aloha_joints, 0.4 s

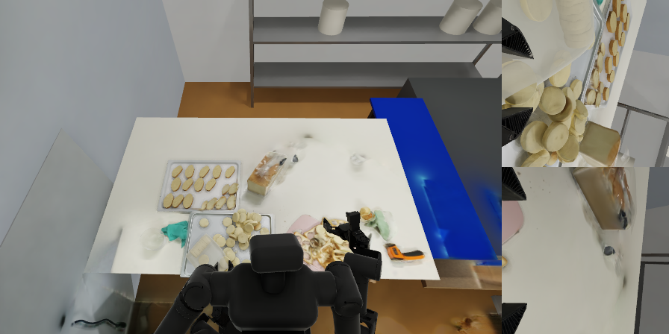R joints 25 -11 -32 -156 -3 72 43, 373 -325 199, 79 23 -57, 28 -96 -1, 108. L joints 51 34 -34 -100 16 -50 36, 171 210 39, 96 4 -26, 10 -96 25, 58. Camera -116 47 1403, 53 3 -85, 2 -100 -2
[0.891, 0.595, -0.586, -1.753, 0.285, -0.873, 0.622, 0.54, 0.438, -0.196, -0.555, -2.726, -0.051, 1.251, 0.749, 1.00]

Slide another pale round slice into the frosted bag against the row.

[0.873, 0.585, -0.590, -1.731, 0.293, -0.876, 0.613, 0.48, 0.438, -0.196, -0.555, -2.726, -0.051, 1.251, 0.749, 1.00]
